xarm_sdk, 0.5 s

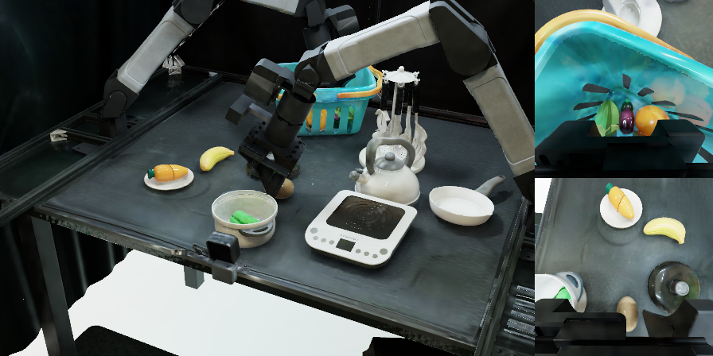R -90 4 32, -4 41 -91, 99 10 0, 70. L 277 47 41, -10 -36 -93, -86 50 -10, 30. Camera -1070 -435 656, 79 37 -49, 42 -91 -1
right.set_servo_cartesian([-89.8, 3.5, 31.5, 179.8, -24.6, 96.0])
right.set_gripper_position(809)
left.set_servo_cartesian([277.0, 47.5, 40.6, -173.5, -21.3, -122.6])
left.set_gripper_position(344)

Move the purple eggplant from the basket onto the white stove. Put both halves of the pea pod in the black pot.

right.set_servo_cartesian([-86.1, 3.3, 19.5, 179.9, -23.5, 96.0])
right.set_gripper_position(803)
left.set_servo_cartesian([276.5, 49.8, 24.4, -174.8, -20.4, -122.1])
left.set_gripper_position(347)
